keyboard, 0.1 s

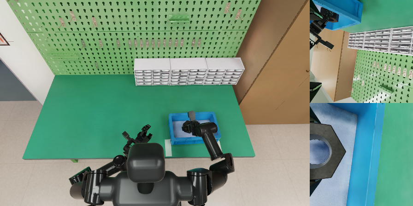R 270 1347 700, -10 86 49, 98 1 19, 86. L -23 1147 588, 64 0 77, -9 -99 8, 107. Camera 1403, 0 82 57, 100 0 0

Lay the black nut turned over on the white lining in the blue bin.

R> f2 x16
